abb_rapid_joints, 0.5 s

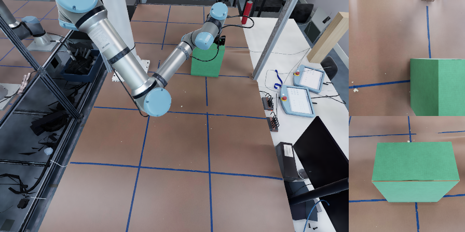R joints 60 -50 100 -80 143 -24, 569 -154 352, 2 46 -89, 100 -4 0, 87. L joints -64 -140 -92 -74 -141 -40, 628 188 357, -2 -23 -97, -6 -97 23, 87. Camera 421 -1128 995, -4 57 -82, 100 7 0
T_ROB_R: MoveAbsJ [60.1,-50.4,100.5,-80.4,143.5,-24.2], vmax, fine, tool0;
T_ROB_R: g_MoveTo 87.2;
T_ROB_L: MoveAbsJ [-63.8,-139.7,-92.2,-73.8,-140.9,-40.3], vmax, fine, tool0;
T_ROB_L: g_MoveTo 86.9;

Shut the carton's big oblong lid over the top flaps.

T_ROB_R: MoveAbsJ [60.1,-50.5,100.5,-80.4,143.5,-24.2], vmax, fine, tool0;
T_ROB_R: g_MoveTo 87.4;
T_ROB_L: MoveAbsJ [-64.0,-139.5,-92.5,-74.1,-141.1,-40.4], vmax, fine, tool0;
T_ROB_L: g_MoveTo 87.3;
